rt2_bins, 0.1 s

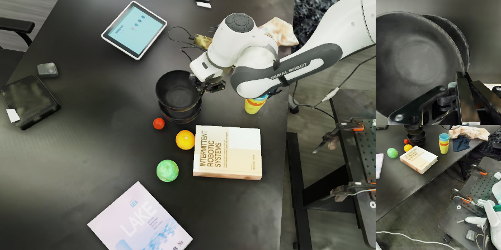R 739 -140 159, 23 -2 -97, -97 9 -23, 4. Camera 749 396 976, 3 -44 -90, -100 -7 0

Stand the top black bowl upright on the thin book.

0 128 129 133 128 128 128 255
